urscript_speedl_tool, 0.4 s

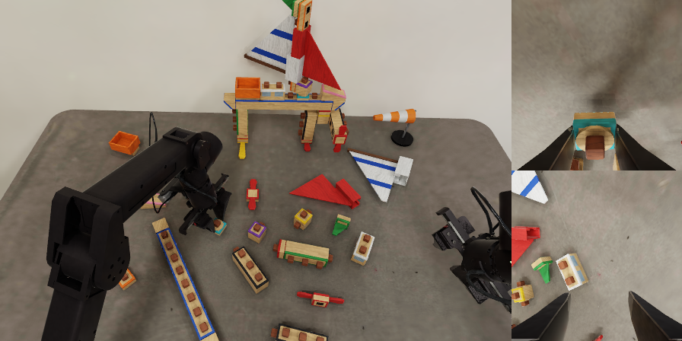R 335 534 262, -1 87 48, 52 42 -75, 44. L -82 681 413, 23 97 -12, 50 -1 87, 31. Camera 716, 1 76 65, 100 -1 0

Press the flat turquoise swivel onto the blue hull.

speedl(in_tool([0.000, 0.000, 0.000, 0.00, 0.00, 0.00]), a=5) # right
rq_move(124) # right
speedl(in_tool([0.018, -0.117, -0.068, 0.15, 0.02, 0.57]), a=5) # left
rq_move(255) # left
